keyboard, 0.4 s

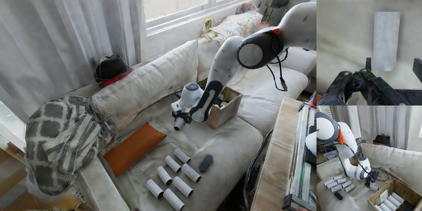R 103 843 685, -14 98 12, 87 17 -45, 66. Camera 1071, -4 70 71, 100 6 0

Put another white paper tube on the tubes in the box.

-
